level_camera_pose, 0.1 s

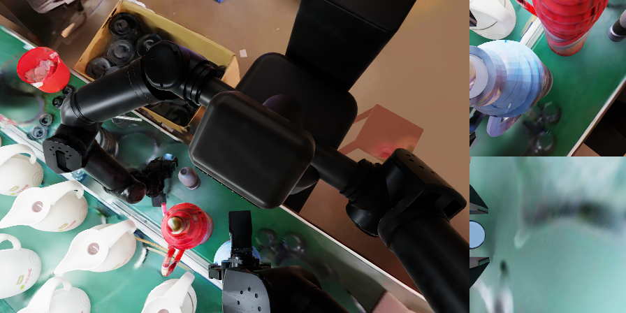R -270 1058 278, 3 82 58, -100 0 5, 48. L 10 711 -87, -3 100 0, 100 3 3, 100. Camera 1076, 0 96 27, 100 0 0
R433764320503582558400500505048 L503678228497600500600503503100

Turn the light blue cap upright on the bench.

R433764320503582558400500504049
